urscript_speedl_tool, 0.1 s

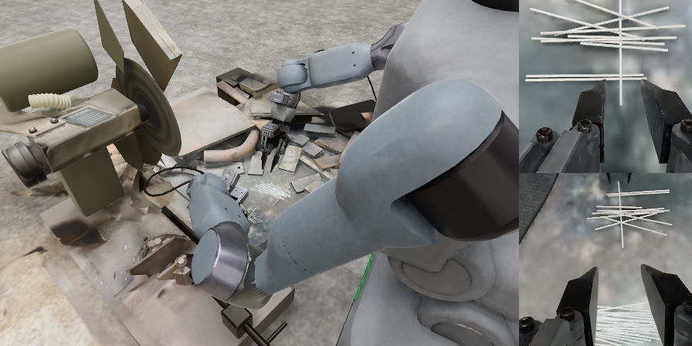R 12 784 852, -27 82 -50, -88 0 47, 29. L -72 894 721, 22 89 40, 88 0 -48, 23. Camera 924, -1 69 73, 100 2 0

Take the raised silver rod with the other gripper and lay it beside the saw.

speedl(in_tool([0.000, 0.000, 0.000, 0.00, 0.00, 0.00]), a=5) # right
rq_move(180) # right
speedl(in_tool([0.020, 0.006, -0.174, 0.00, 0.00, 0.00]), a=5) # left
rq_move(195) # left
